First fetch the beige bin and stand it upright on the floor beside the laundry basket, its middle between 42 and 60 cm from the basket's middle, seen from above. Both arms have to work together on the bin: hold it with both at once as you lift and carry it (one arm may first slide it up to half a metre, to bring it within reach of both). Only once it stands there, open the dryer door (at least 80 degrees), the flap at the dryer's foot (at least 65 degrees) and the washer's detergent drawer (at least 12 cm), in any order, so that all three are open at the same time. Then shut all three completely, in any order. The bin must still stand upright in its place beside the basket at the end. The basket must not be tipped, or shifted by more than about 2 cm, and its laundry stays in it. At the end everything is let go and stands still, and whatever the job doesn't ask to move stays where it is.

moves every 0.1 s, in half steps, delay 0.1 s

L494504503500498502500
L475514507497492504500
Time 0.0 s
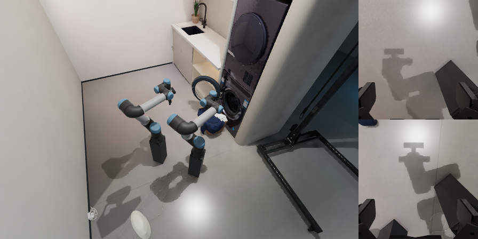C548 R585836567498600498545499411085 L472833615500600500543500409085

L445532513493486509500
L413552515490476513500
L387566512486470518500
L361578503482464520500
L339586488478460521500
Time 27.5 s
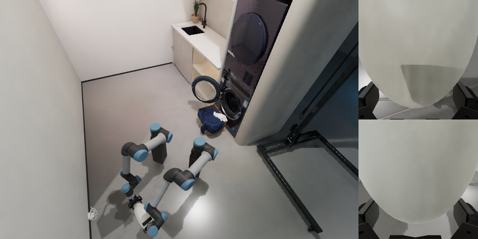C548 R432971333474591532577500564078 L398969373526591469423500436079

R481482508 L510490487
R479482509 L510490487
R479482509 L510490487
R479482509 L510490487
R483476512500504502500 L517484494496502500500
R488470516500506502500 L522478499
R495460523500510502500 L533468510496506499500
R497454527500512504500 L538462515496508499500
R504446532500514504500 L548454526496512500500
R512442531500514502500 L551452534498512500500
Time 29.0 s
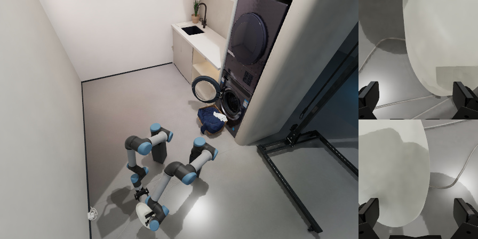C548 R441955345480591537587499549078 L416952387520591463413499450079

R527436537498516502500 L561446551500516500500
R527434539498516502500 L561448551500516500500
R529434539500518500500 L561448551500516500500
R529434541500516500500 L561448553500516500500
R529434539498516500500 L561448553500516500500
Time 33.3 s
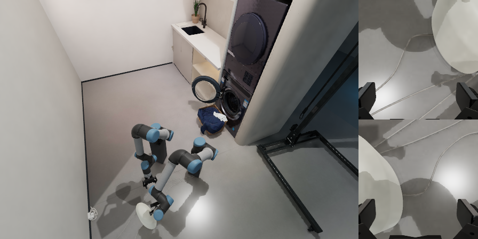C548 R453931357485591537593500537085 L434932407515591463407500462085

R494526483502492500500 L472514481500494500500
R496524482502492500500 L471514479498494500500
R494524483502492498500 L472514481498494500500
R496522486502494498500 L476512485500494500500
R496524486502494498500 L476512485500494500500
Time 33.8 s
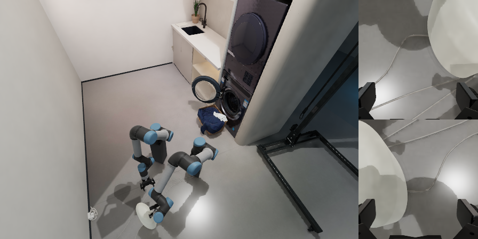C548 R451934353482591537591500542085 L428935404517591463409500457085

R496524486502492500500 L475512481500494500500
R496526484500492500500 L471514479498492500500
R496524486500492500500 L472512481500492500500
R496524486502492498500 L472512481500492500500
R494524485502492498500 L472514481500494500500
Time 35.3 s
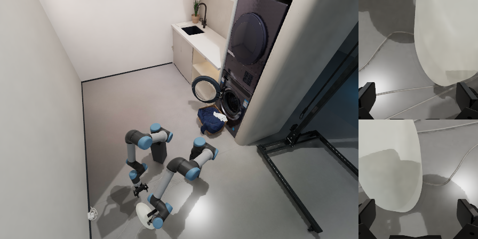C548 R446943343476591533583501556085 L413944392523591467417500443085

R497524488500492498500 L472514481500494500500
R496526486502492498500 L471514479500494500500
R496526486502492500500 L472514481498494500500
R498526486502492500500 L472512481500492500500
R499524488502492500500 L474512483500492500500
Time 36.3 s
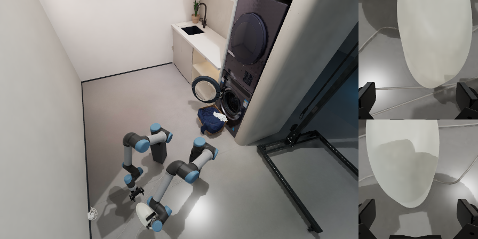C548 R443948337474591531577501564085 L404949386526592469423500436085

R499520494 L480506488500496500500
R501520496502496498500 L483508490
R501518496500496498500 L485506490498496500500
R502518498 L485506492
R500518498 L485504492
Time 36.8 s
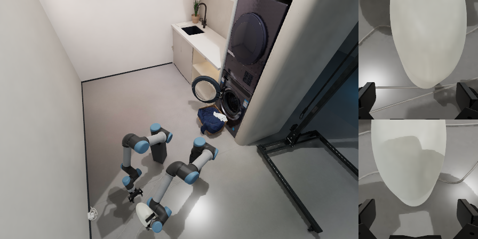C548 R442949336473591530575501566085 L401951383527592470425500434085

R502520498 L487506494500498500500
R502518498502498498500 L487504494
R502516500 L489504493
R502516500502496500500 L489502493
R502516500 L489504495500498500500
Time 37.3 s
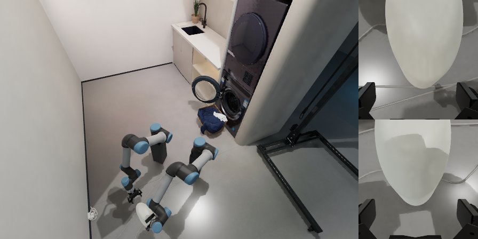C548 R441950335473591530574501567085 L399952382527592470426500433085

R502516500 L489502495
R504516501 L489502495
R504516501 L491502495
R504516501 L491504495
R504516500502498498500 L491504495498498500500
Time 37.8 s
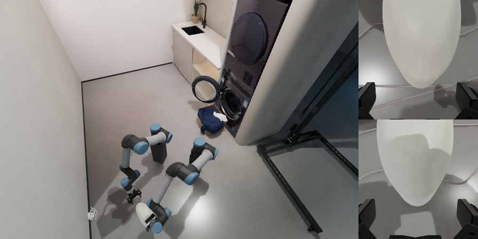C548 R441951334472591530574501568085 L398952381527592471426500432085

R502512500 L489502495
R500508498 L489502495
R500508498 L489502495
R500506498500498500500 L491502495
R502506498 L492502497500498500500
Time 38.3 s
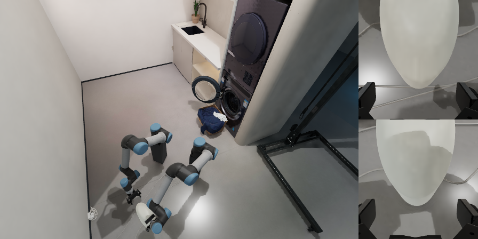C548 R441953334472591530573500568085 L397953381528591470427500432085

R502506498 L492502497
R502506500 L492502497
R500504500 L494500497
R502504500 L494500499
L494500499
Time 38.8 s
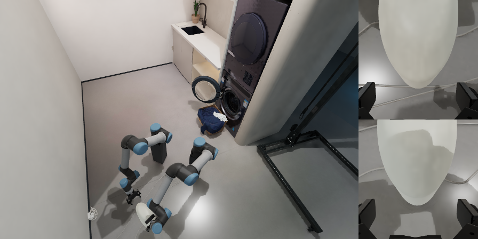C548 R441953334472591529573500569085 L397953380528591471428500431085

R502504502 L494500499
hold
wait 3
R498514502 L502512498
R498526502 L502524498
R497534504 L504532498
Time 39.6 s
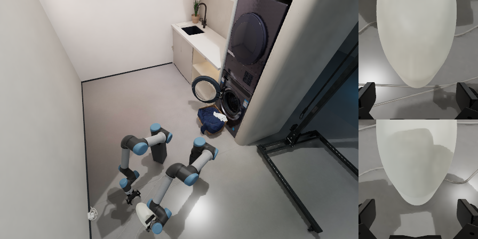C548 R441955334472591530572500569085 L396955380528591471428500431085

R495530505 L503530496
R495530505 L503530496
R494530503500498500500 L503530496
R494530503 L505530495
R492530503 L505532493
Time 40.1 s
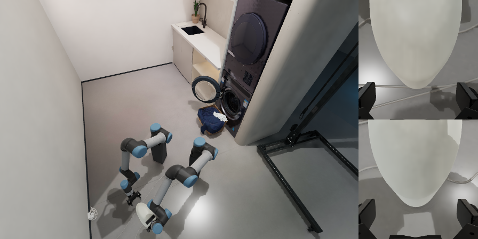C548 R441962335472591530572500569085 L396962379528591471428500431085

R492530503 L507532495
R492532503 L505532495500498500500
R494532503 L507530495
R495532505 L505532493
R495530505 L507532495
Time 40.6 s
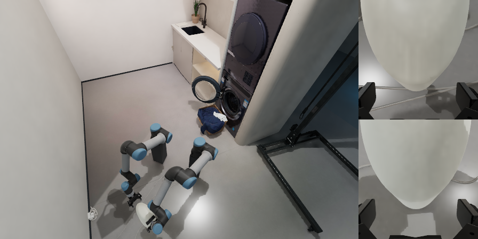C548 R440970335472591530572500570085 L397969379528591471428500430085

R493528505 L505530495
R492520503 L506522497
R491516505 L507518493
R489514507 L511516491
R491510505 L511512491
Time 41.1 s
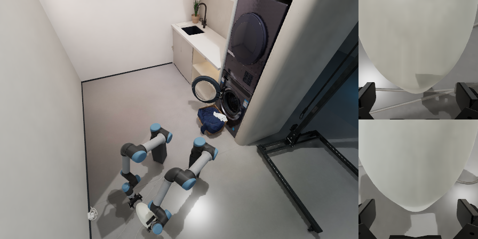C548 R439975337472591530572500570085 L398975378528591471428500430085

R491506505500498500493 L509506493500498500493
R491504505500498500493 L509504493500498500493
R491502507500500500494 L509504493500500500494
R493500505 L509502495
R493500505 L507500495
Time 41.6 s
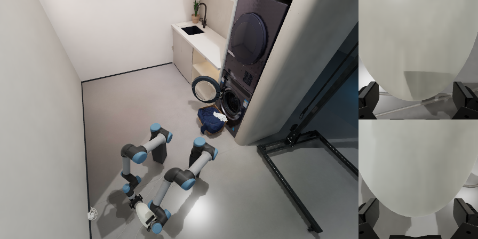C548 R438977338472591529571499570078 L399976376528591471428500430078

R493500505 L507500495
R493498507 L507498495
R493498507 L507498495
R493496505 L507498495
R489494505 L507496493498498500500
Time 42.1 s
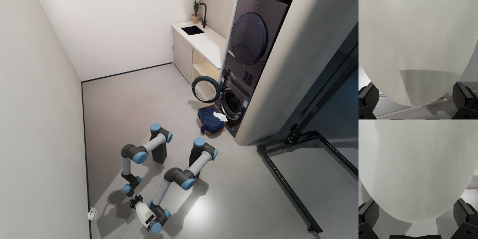C548 R437977338472591529571499570078 L400976376528591471428500430079

R489494505 L507494493
R487492508500502502500 L509494491
R485490508 L509492491
R483490508 L509490491
R483488510 L511488489
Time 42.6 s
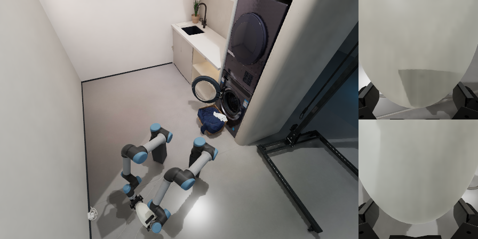C548 R437977338472591529571500570078 L400976376528591471428500430079

R481486510 L511486489496498499500
R481484512502502504500 L513484488
R479482513 L512480486
R479476511 L510478487
R477472511 L510474487
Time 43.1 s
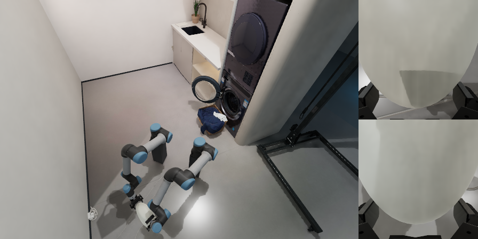C548 R437977339472591530571499570078 L400976376529591471429500430079

R477470511 L510472487
R479470511 L510472487
R477472511 L510474485
R477472511 L510474487
R477476511 L510478487
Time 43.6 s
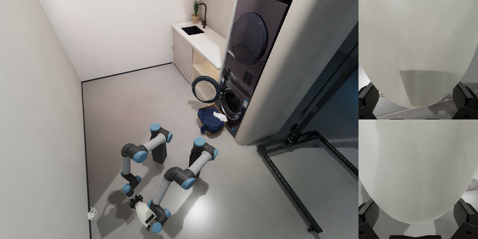C548 R437974339472591530571499570078 L400974376529591471429501430079

R479478511 L510480487
R477482509 L510484485
R477482509 L510484485
R477482509 L510484485
R479484511 L512484486
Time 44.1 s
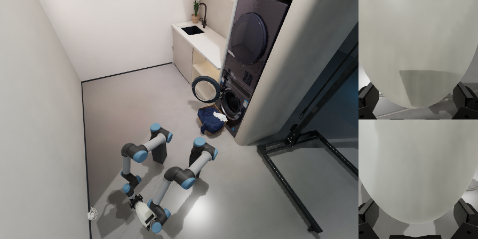C548 R437974339472591530571499570078 L400973376529591471429501430079

R479484511 L512484486
R479484511 L510484487
R477482509 L510484485
R477482509 L510484485
R477482509 L510484485
R477484509 L510484485
R477484509 L510484485
R477484509 L510484485
R477484511 L510484485
R477484511 L512484484
R475482511 L512484484
R477480513 L514482486
R478478515500506504500 L517478488
R480472517500508504500 L521472493496502499500
R482468518500508504500 L526468497
R487464522500508502500 L530464500494504501500
R489462524500510502500 L532462502494504501500
R489462522500510504500 L533460504496506500500
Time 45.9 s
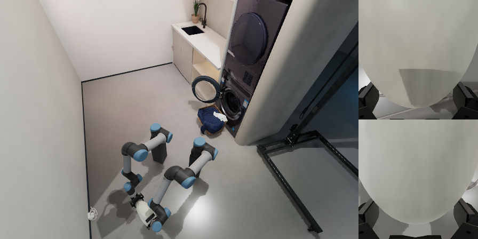C548 R439971341473591531573499568078 L403970379528591470427501432079

R487462522502510504500 L531462502496506499500
R484470518502506504500 L524470495
R480476515 L517478488
R479484513 L512482484
R477484513 L512482484
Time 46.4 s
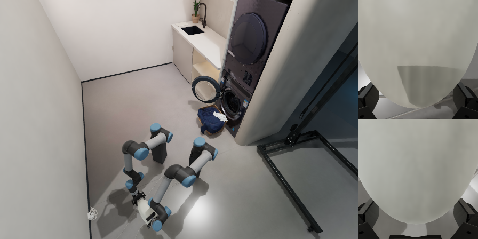C548 R440968342474591532576499565078 L406967381527591469424501435079

R477484513 L512482482
R477482511 L512482482
R477482511 L512482482
R477484511 L512482482
R482478514500504504500 L517476488
R486472518500506504500 L524470495494502501500
R491462523500510504500 L533460504494506501500
R495458527500512502500 L539456509494508501500
R502450532500516502500 L549446518496510500500
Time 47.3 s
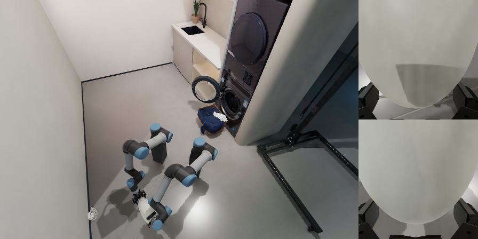C548 R442965344475591532578499563078 L408965384526591468422500438079

R505446538502516502500 L553442524496512500500
R507442539502518504500 L556438527496512500500
R507442541502516504500 L554438526494512501500
R509442539500518504500 L554438526494512501500
R509444541502516502500 L556438525494514501500
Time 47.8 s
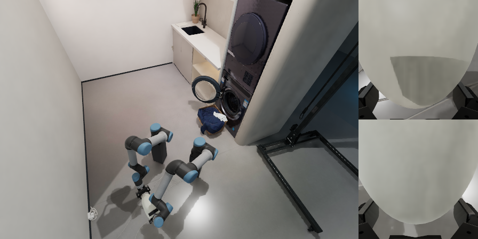C548 R447956350478591535584499554078 L419955393522592466416501446079

R509444541502518502500 L556440525494514499500
R509444543502516502500 L554440526494514501500
R509444543500516502500 L552440526494512501500
R510446545502516502500 L552440526494512501500
R507452541502516502500 L547446522494510501500
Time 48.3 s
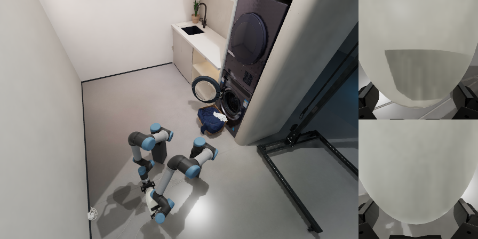C548 R453946356482591537590499544078 L430945403518592464410500457079

R505456540502514502500 L540450517494510501500
R500464532500510502500 L531458508494506501500
R497470529502508502500 L525464503494504501500
R493480521 L513474494492502501500
R488486518 L509480489494500501500
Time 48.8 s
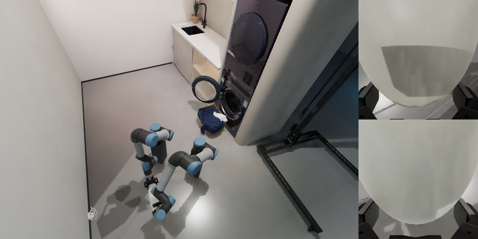C548 R457940361485591538593499538078 L437939409515592463407500463079

R488490516 L504484485494498501500
R488490516 L504484485
R486490514 L504484485494498501500
R486490514 L504484483494500501500
R486490514 L504484483494500501500
R488490514 L504484483494498501500
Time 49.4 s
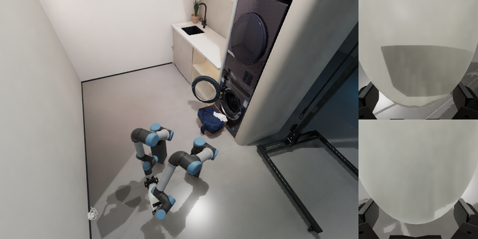C548 R457939361485591539593499537078 L437939409515592463407500463079

R488490514 L502484484492498501500
R486490514 L502484484492498501500
R492488519502504502500 L511482493494502499500
R497488527502506502500 L520482500494504499500
R502486530502508502500 L527480507494506501500
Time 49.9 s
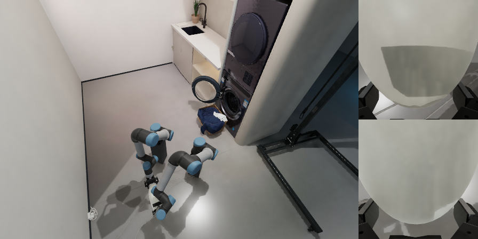C548 R458939362485591539593499537078 L438938410515591462407500464079

R502486530502508502500 L527480505494506501500
R502486530502508502500 L527482507494506501500
R502486530502508502500 L527482507494506501500
R502486530502510500500 L525480507494506501500
R499486526502508500500 L521482504494504501500
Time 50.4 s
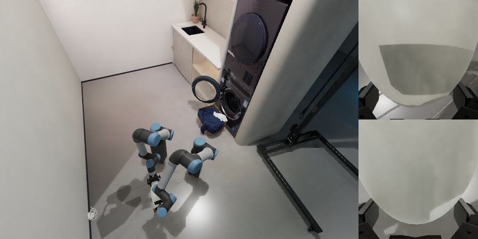C548 R461938365487591540595499532078 L443937415513591462405500469079

R499488528502508500500 L521482504494504501500
R502488530502506502500 L523482505494504501500
R504488532502508502500 L527482509494506501500
R504486532502508502500 L525480507494506501500
R504486532502508502500 L525482507494506501500
